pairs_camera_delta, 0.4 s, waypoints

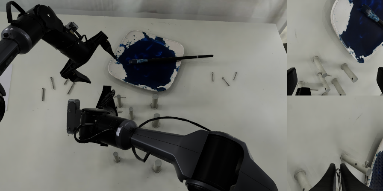R -102 51 715, 1 -5 100, 6 -100 -5, 5. L -131 -85 705, 47 36 80, 73 -68 -12, 99. Camera 716, 2 -49 -87

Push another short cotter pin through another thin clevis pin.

R: position x=-14 y=+0 z=+0 rotation rx=+1.6 ry=-0.3 rz=-0.9 grip=-4 | L: position x=+0 y=+0 z=+0 rotation rx=+0.0 ry=+0.0 rz=+0.1 grip=+1
